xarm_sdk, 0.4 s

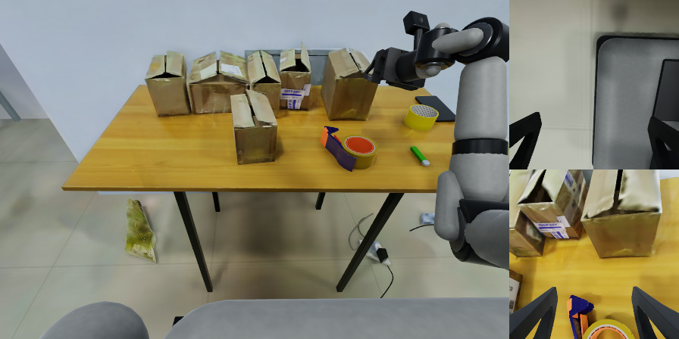R 661 -250 218, 80 18 -57, 6 -97 -23, 62. L 172 239 -340, 15 1 -99, 1 -100 0, 89. Base. Camera 63 58 481, 72 -1 -69, -1 -100 0
right.set_servo_cartesian([661.4, -250.4, 217.6, -158.1, -52.2, -14.2])
right.set_gripper_position(585)
left.set_servo_cartesian([172.0, 238.9, -340.4, -179.7, -8.7, 0.4])
left.set_gripper_position(843)
base.move(0.0, 0.0, 0.0)

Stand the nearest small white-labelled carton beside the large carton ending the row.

right.set_servo_cartesian([657.0, -198.2, 213.5, -157.2, -52.6, -13.4])
right.set_gripper_position(647)
